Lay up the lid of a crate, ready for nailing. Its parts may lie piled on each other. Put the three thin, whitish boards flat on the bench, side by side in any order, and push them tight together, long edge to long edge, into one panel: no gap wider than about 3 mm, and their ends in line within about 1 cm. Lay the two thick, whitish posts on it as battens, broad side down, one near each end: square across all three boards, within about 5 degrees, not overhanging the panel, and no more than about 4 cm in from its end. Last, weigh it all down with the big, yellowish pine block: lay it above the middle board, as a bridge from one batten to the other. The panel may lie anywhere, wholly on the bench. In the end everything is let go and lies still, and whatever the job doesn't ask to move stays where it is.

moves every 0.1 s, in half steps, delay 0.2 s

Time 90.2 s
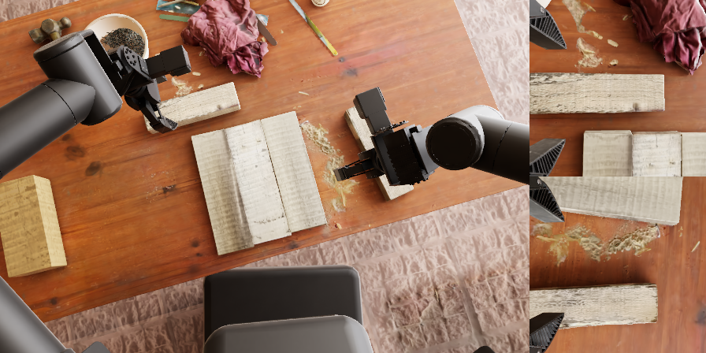C580 R545722296489598513593506537108e606610252 L436722331520598506526500403108e396617260

R528498501504500498500
R530500502
R532500498502500496500
R526500501
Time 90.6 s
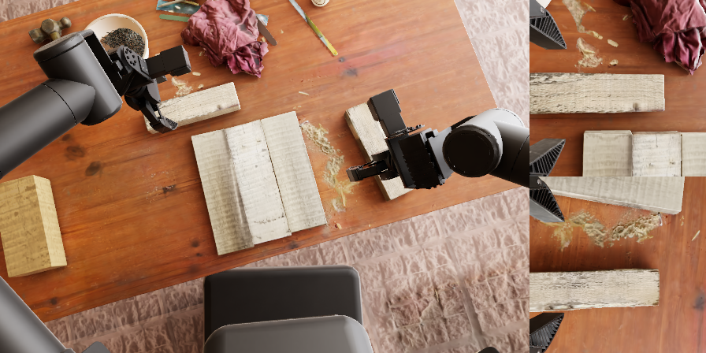C580 R550722297489598516592504538108e609610248 L436722331520598506526500403108e396617260

R522500501502498498500
R520500500
R520500500502500498500
R518498500
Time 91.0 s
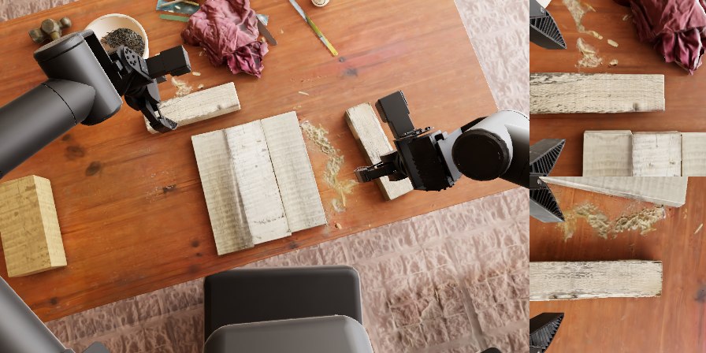C580 R555722297490598518592502539108e612610245 L436722331520598506526500403108e396617260

R518500498
R514500500
R510500499
R508500501
